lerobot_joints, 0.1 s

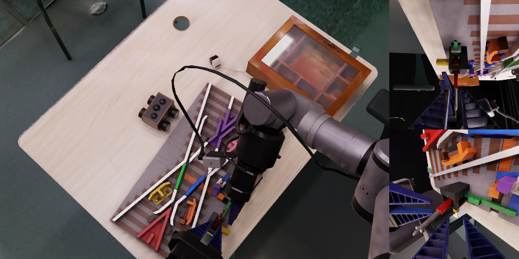R joints -39 -50 44 -68 -105 91 -109, 238 -192 68, -43 60 -67, 29 -62 -73, 26. L joints -20 24 -65 -116 5 47 -108, 238 -144 91, 35 -67 -65, 89 46 -1, 20. Camera 169 -56 1024, 29 -16 -94, -48 -88 0
{"right_j1.pos": -39.3, "right_j2.pos": -50.3, "right_j3.pos": 43.6, "right_j4.pos": -67.9, "right_j5.pos": -105.5, "right_j6.pos": 90.6, "right_j7.pos": -109.4, "right_grip.pos": 25, "left_j1.pos": -20.1, "left_j2.pos": 24.0, "left_j3.pos": -64.9, "left_j4.pos": -116.0, "left_j5.pos": 5.2, "left_j6.pos": 47.3, "left_j7.pos": -107.8, "left_grip.pos": 20}

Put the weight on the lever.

{"right_j1.pos": -39.3, "right_j2.pos": -50.3, "right_j3.pos": 43.6, "right_j4.pos": -67.9, "right_j5.pos": -105.5, "right_j6.pos": 90.6, "right_j7.pos": -109.4, "right_grip.pos": 26, "left_j1.pos": -20.0, "left_j2.pos": 24.1, "left_j3.pos": -64.7, "left_j4.pos": -116.4, "left_j5.pos": 5.3, "left_j6.pos": 47.6, "left_j7.pos": -107.9, "left_grip.pos": 21}
